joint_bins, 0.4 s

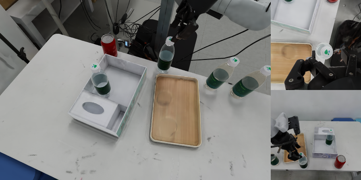R joints 102 73 126 -114 -4 -58 -13, 285 -60 218, 23 -28 -93, -77 -63 0, 61. Camera 685 126 595, -34 -31 -89, -68 74 0

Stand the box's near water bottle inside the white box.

123 130 127 110 126 151 128 153
